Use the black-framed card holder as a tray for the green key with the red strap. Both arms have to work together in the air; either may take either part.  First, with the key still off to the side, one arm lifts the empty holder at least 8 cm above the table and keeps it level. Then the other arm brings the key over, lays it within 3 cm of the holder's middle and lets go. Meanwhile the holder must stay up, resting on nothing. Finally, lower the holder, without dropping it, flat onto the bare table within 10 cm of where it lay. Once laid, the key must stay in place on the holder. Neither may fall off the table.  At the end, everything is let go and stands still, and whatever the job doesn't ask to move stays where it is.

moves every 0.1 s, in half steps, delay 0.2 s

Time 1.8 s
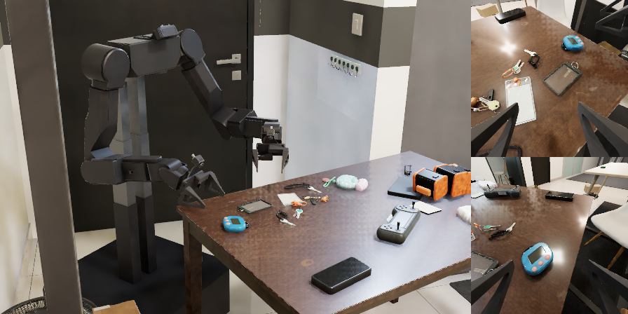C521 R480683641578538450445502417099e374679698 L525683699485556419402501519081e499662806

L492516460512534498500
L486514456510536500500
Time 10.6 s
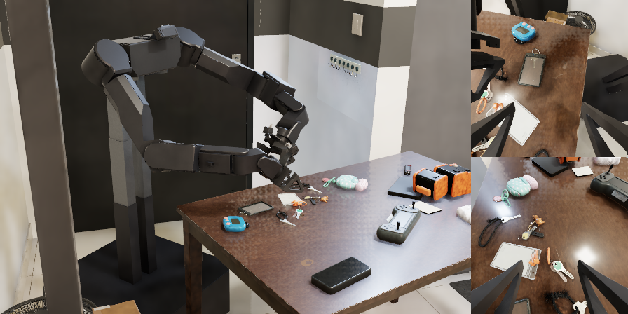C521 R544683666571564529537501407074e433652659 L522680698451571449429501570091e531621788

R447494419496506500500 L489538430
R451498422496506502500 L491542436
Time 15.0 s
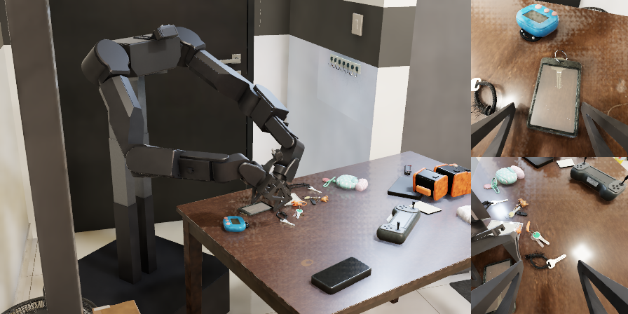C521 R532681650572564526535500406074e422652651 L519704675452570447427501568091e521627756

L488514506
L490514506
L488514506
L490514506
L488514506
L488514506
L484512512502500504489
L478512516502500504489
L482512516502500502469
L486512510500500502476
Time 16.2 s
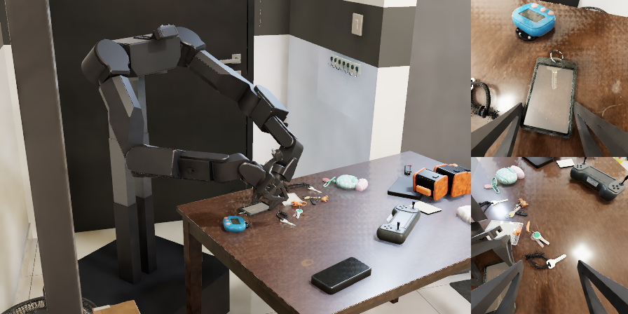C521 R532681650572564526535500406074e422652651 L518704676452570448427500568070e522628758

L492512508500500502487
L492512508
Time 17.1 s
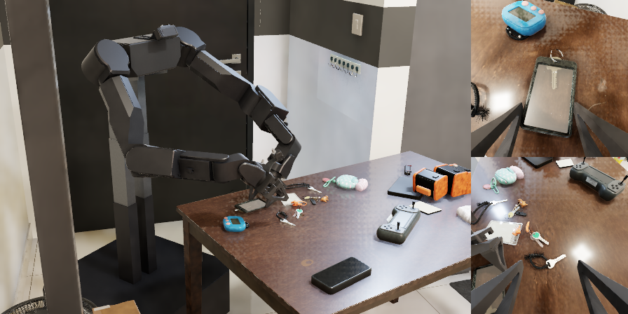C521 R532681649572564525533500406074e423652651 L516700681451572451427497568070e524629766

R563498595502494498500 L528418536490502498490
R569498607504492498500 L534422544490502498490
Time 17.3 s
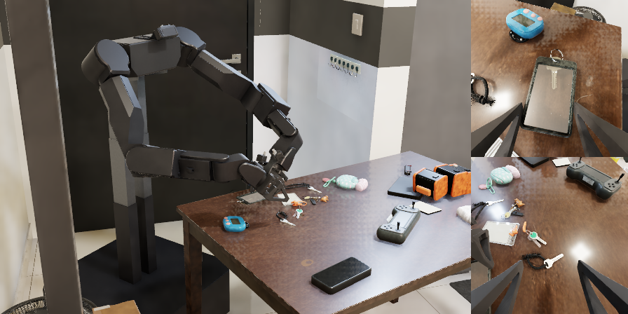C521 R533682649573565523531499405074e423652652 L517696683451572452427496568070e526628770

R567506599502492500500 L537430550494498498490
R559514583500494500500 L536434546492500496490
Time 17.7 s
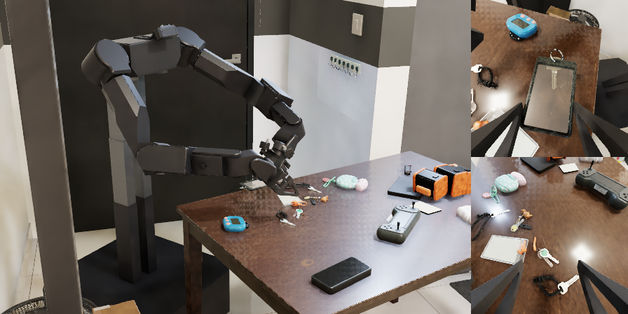C521 R544683662573564524532499405074e432653658 L520688695450572452427495569070e530625784

R533514558502494500500 L528448520492500496490e508484538
R526512548502494500500 L526452516492500496490
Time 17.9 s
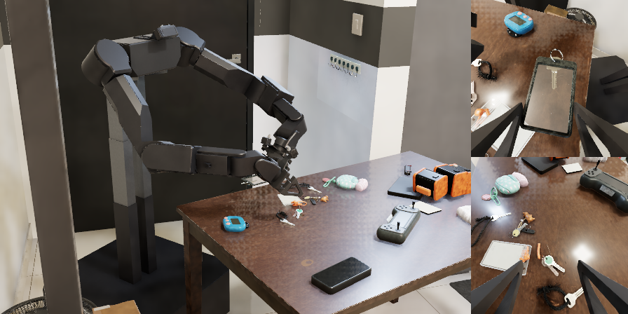C521 R546685666573564524532499405074e434652660 L521686700450572452428495569070e530624788

R520514540 L524456510490498500490
R520510540 L518466514492498500490
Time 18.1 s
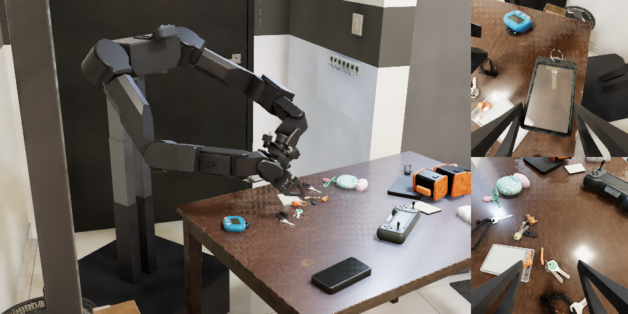C521 R547687667573564525532500405074e436652661 L523684702451572452428497569070e531624790

R522506542500494500500 L520468512494498498490
R522502542500494500500 L516470512494498498490
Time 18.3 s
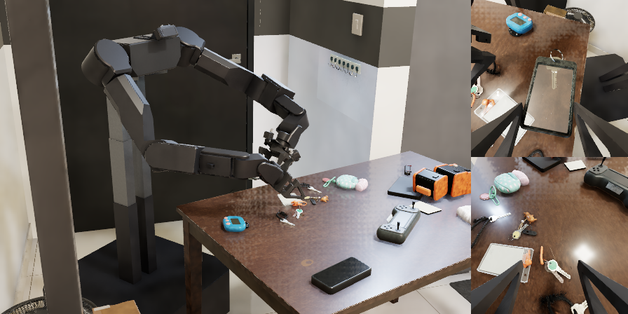C521 R547689667573564525532500405074e436652661 L524683703450572452428497569070e531623792

R520502544500494500500 L516472510494498498490
R520504544500494500500 L516470512494500500490
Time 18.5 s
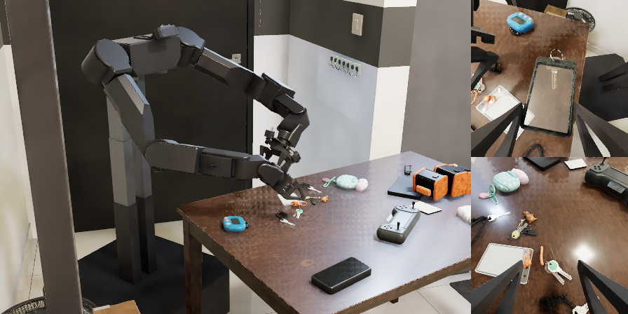C521 R548689667573564524532500405074e436652661 L524683704451572451428497569070e531623793

R520502542500494500500 L514474508e508478514
R518500540500494500500 L516476502494498498490e506480510
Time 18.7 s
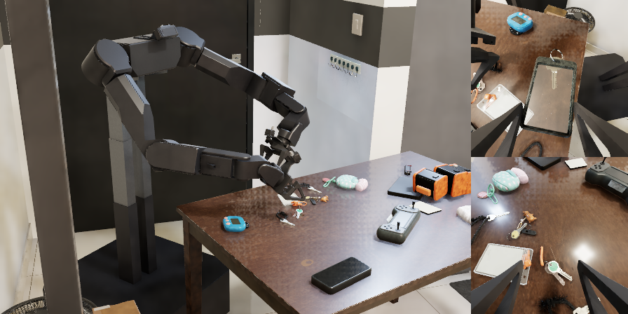C521 R548690668573564524532500405074e437652661 L525682706451572452428497569070e531622794

R518494538500494500500 L516478502
R518494538500494500500 L514472498496500496490
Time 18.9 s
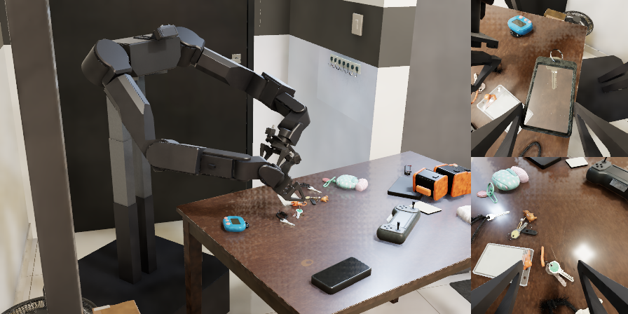C521 R548691668573564524532500405074e437652662 L525682706450571450428496569070e531622795

R520492540500494500500 L516472496496500496490
R520492538500494500500 L516472496494500496490
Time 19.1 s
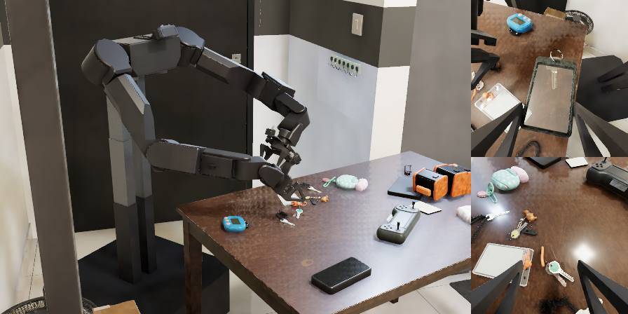C521 R548691668573564524532500405074e437652662 L525682707450571451428497569070e531622795

R516492532 L514476496
R506500512 L508484498
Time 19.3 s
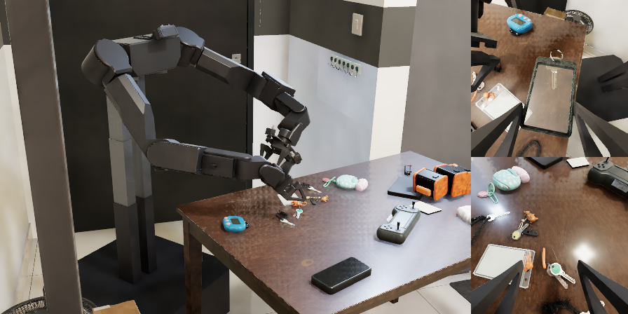C521 R550690671572564525533500406074e438652663 L525681706450571450428498569070e531621795

R498504502 L504492498
L504494498
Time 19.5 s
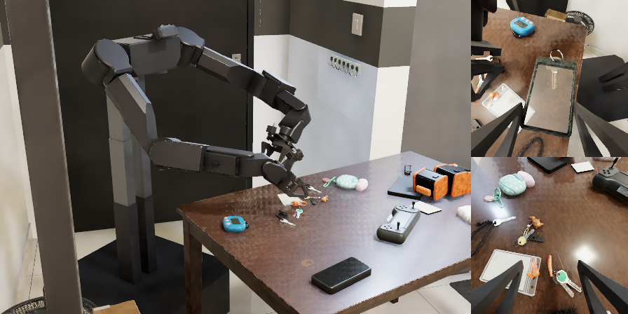C521 R551689673572564526534500406074e439651663 L526680706450571449428499569070e532621796

L502496498
hold
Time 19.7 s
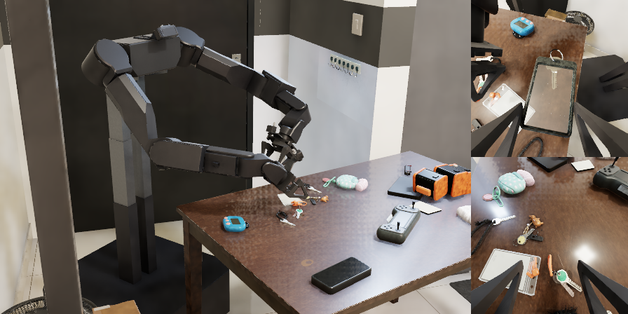C521 R550690672572564526534500406074e439651663 L526679706451571449428499569070e532620796

hold
hold
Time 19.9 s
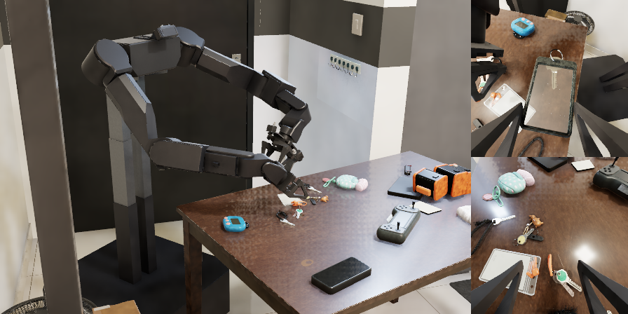C521 R550690672572564526534500406074e439651663 L526679706451571449428499569070e532620796

R510506504502500498460
R520512504502500498460
R518528504502500502471
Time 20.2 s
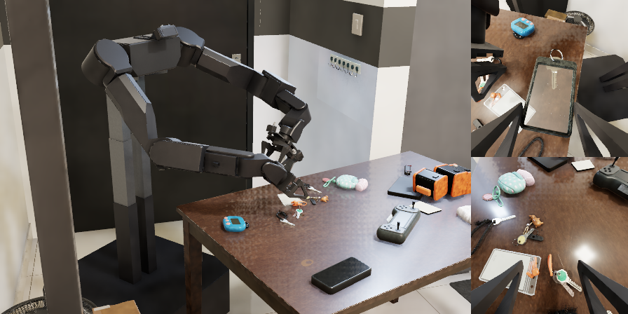C521 R551690673573564526534500406068e440651663 L526679706451571449428499569070e532620796

R512536504500500502492
R502538500
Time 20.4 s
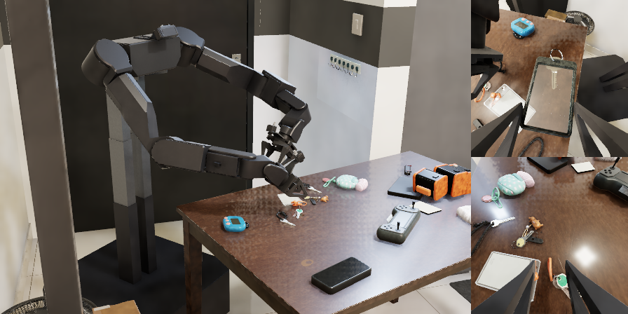C521 R553691673574562527534500406030e442649664 L526679706451571449428499569070e532620796

R496534500
R500518498
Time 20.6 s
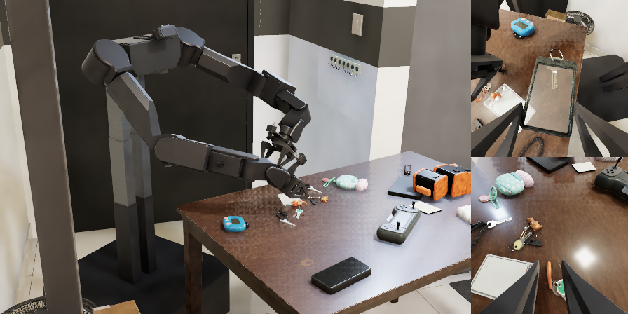C521 R554695674573563527534500406031e443648664 L526679706451571449428499569070e532620796

R504510500
R504504502
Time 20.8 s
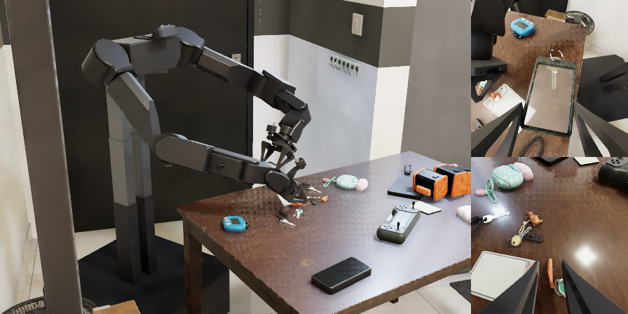C521 R553698673573564526534500406031e444648664 L526679706451571449428499569070e532620796

R502506502
R502504500500500500469e506490496
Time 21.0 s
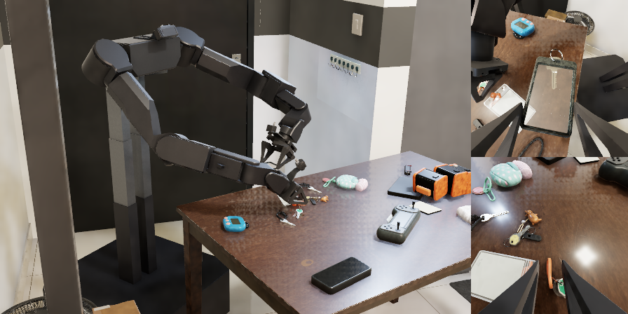C521 R553698673573563526534500406031e444648664 L526679706451571449428499569070e532620796

R502504500500500502469
R502498496500500500483
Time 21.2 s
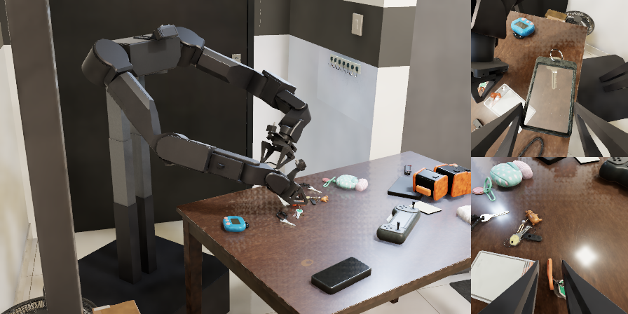C521 R553699674573563526534500406024e445647664 L526679706451571449428499569070e532620796

R500498490
R500498492
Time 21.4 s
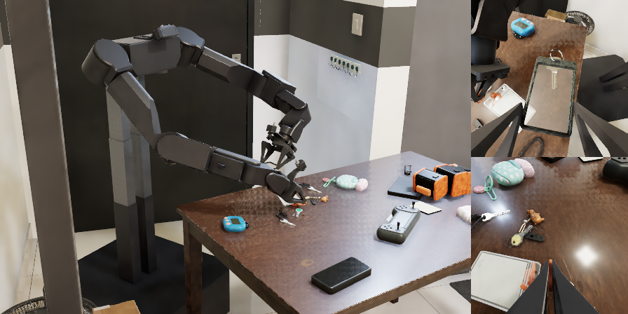C521 R554699674572564527535500406005e445647664 L526679706451571449428499569070e532620796

R500498492
R500498492
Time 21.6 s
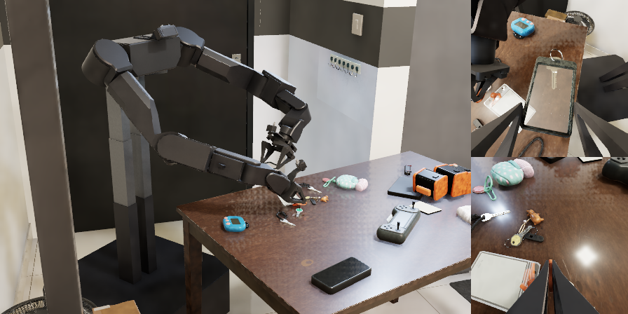C521 R554699674572564527535500406005e445647664 L526679706451571449428499569070e532620796

R500498492
R498474494
R496448494
R494408506502498494496
R482394504500500492496
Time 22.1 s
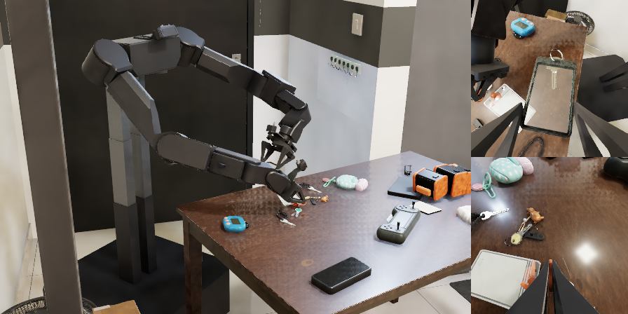C521 R553697675571566527535501406005e445647664 L526679706451571449428499569070e532620796

R468392506500500490496
R460396518500500488496
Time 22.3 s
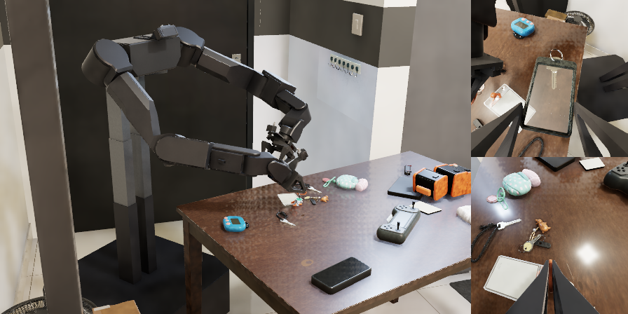C521 R553686678570566528536501407005e442650665 L526679706451571449428499569070e532620796

R452404530500498488496
R444412537502496488496
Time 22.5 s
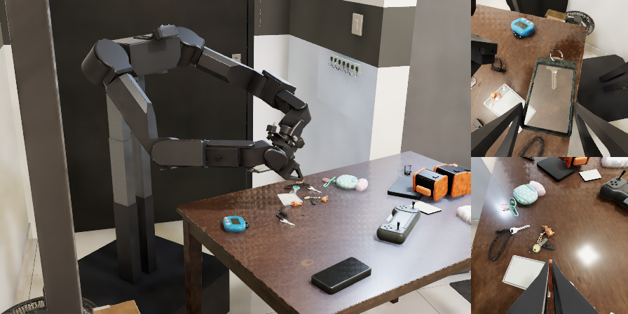C521 R550677682571564529537501407005e439653666 L526679706451571449428499569070e532620796

R444432533500498488496
R446448531500498490496
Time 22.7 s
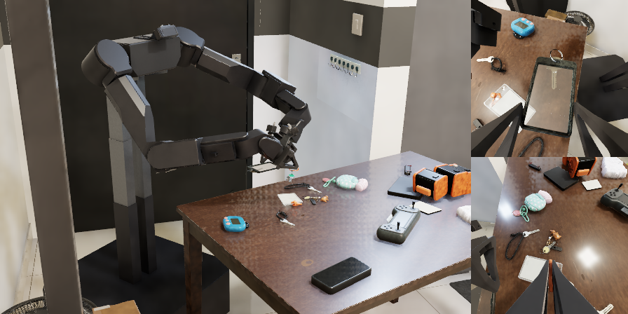C521 R545668687572563531539501408005e435657668 L526679706451571449428499569070e532620796

R448460529502498492496
R448468533502500492496e458524504
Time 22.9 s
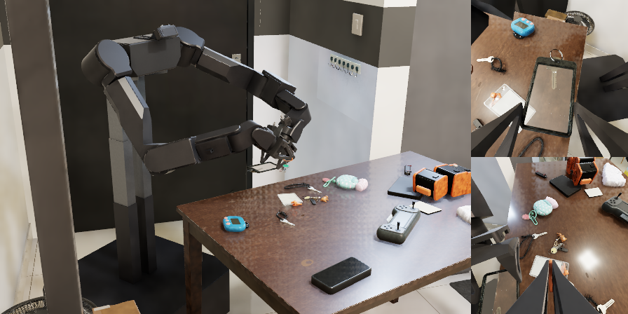C521 R540664692573561532540500408004e432660670 L526679706451571449428499569070e532620796

R446474539502498492496e458526506
R442486545496494494496
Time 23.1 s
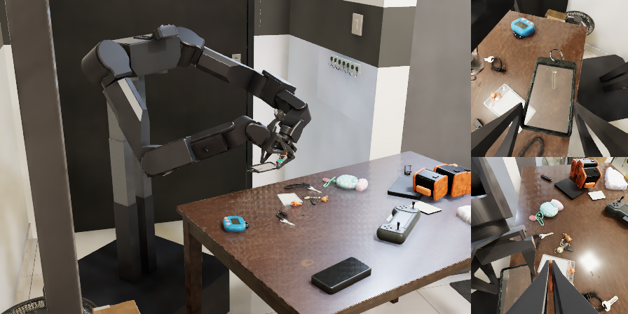C521 R537660695575558533539502408004e429663671 L526679706451571449428499569070e532620796

R450502545500496494496
R460512544500496494496
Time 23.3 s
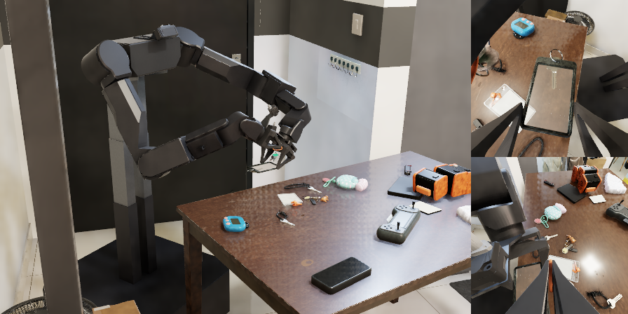C521 R532658700575557534541501409004e426665673 L526679706451571449428499569070e532620796

R468516538
R474512534500496498496e476510502
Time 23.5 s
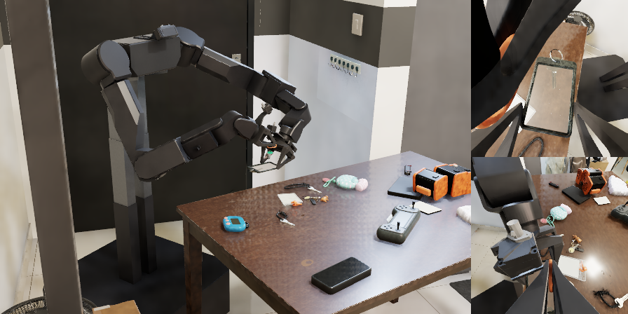C521 R528659705576555536542501409004e423668675 L526679706451571449428499569070e532620796

R478506530e482506496
R484514516
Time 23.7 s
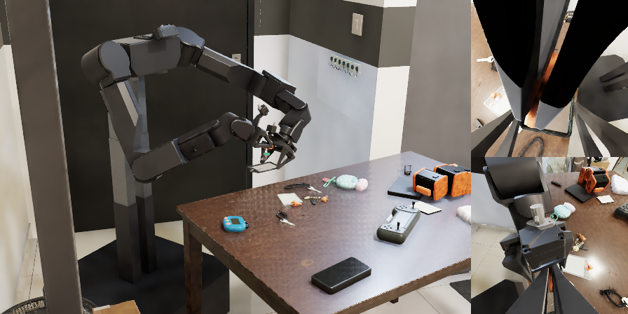C521 R527660708576554536542501409004e422669676 L526679706451571449428499569070e532620796

R486524500
R488528496
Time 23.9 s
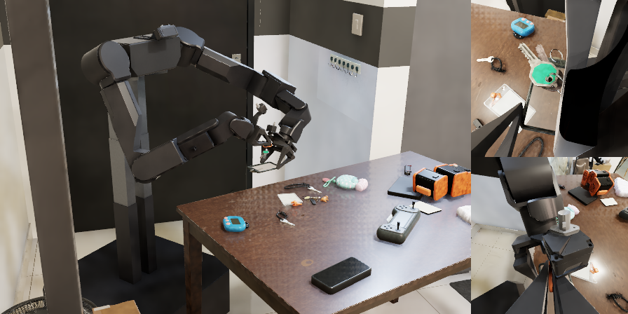C521 R526659711576553538544501410004e422669677 L526679706451571449428499569070e532620796

R490532492
R490532492
